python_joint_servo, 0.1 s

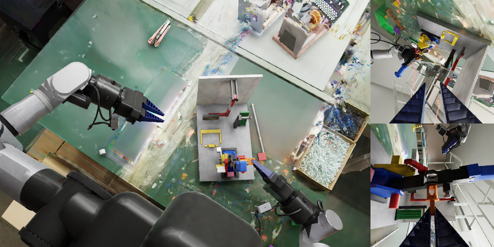R joints -26 -40 38 -56 -157 72 51, 365 -85 155, 17 98 2, -3 -2 100, 8. L joints 5 74 -3 -99 -44 -63 147, 316 240 229, 19 -83 -52, 72 48 -50, 27. Camera 118 25 1130, 24 15 -96, 53 -85 0
right.servo_j([-0.453, -0.690, 0.659, -0.975, -2.740, 1.255, 0.882])
right.gripper.move(0.008)
left.servo_j([0.082, 1.291, -0.046, -1.732, -0.762, -1.107, 2.568])
left.gripper.move(0.027)

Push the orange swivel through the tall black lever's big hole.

right.servo_j([-0.430, -0.690, 0.660, -1.025, -2.735, 1.221, 0.881])
right.gripper.move(0.000)
left.gripper.move(0.028)
